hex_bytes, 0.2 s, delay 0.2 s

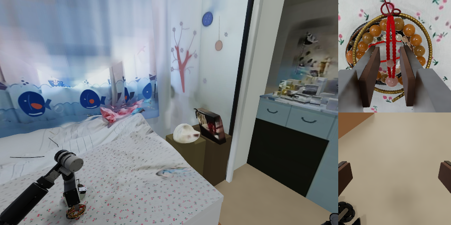R 472 697 352, 0 96 28, 100 1 -2, 74. L -449 677 523, 0 100 0, 57 0 -82, 17. Base. Camera 747, 0 33 94, 100 0 0

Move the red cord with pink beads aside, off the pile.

8008008008008008000007FF7FE820800800800D85800800800
